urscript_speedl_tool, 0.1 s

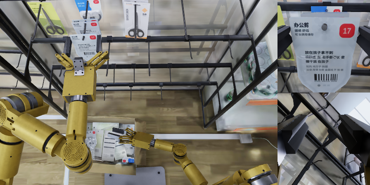R -160 1311 255, -94 19 27, -32 -71 -63, 43. L -181 666 434, -5 18 98, 100 0 5, 83. Camera 1909, -1 94 35, 100 1 0

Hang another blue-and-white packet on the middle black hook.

speedl(in_tool([0.000, 0.000, 0.000, 0.00, 0.00, 0.00]), a=5) # right
rq_move(129) # right
speedl(in_tool([-0.007, -0.001, 0.012, 0.00, 0.00, 0.00]), a=5) # left
rq_move(59) # left
